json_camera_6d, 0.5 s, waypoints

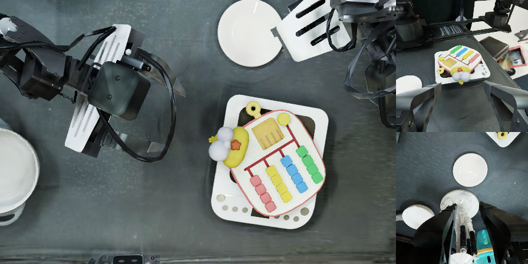R 131 -135 698, -14 -3 99, -86 50 -11, 28. L -38 -18 736, 75 34 57, -37 93 -7, 62. Camera 884, 11 0 -99
{"right": {"position": [0.131, -0.135, 0.698], "rotation": [0.494, 0.864, 0.095, -0.858, 0.503, -0.109], "gripper": 0.028}, "left": {"position": [-0.038, -0.018, 0.736], "rotation": [0.550, 0.151, -0.821, -0.366, 0.928, -0.074], "gripper": 0.062}}

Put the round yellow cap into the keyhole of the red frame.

{"done": true}
